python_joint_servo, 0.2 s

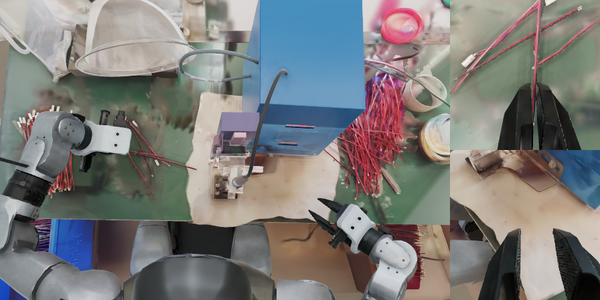R joints 33 -29 -36 -16 15 3 78, 128 -232 75, 52 64 -57, 77 -64 -1, 25. L joints -40 63 -39 7 -3 10 -77, 250 172 35, -8 -39 -92, -99 11 4, 2. Camera 148 -2 855, 12 -6 -99, -1 -100 6
right.servo_j([0.568, -0.509, -0.631, -0.279, 0.254, 0.044, 1.368])
right.gripper.move(0.025)
left.servo_j([-0.701, 1.091, -0.679, 0.128, -0.044, 0.166, -1.347])
left.gripper.move(0.002)

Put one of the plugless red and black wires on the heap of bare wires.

right.servo_j([0.565, -0.511, -0.631, -0.286, 0.266, 0.046, 1.369])
right.gripper.move(0.024)
left.servo_j([-0.712, 1.092, -0.664, 0.136, -0.054, 0.150, -1.343])
left.gripper.move(0.000)
